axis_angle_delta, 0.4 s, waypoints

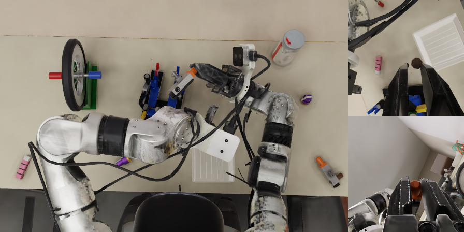R 347 -22 234, 20 85 49, 36 40 -84, 12. L 232 -60 175, 15 -46 -88, -87 35 -33, 10. Camera 72 8 938, 25 1 -97, 5 -100 0

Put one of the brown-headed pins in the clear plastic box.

right rotation: 0.61 0.71 0.35 0.1; gripper: 0.0
left position: -2.1 -2.2 -7.1; rotation: -0.45 0.04 -0.89 13.8; gripper: 0.0
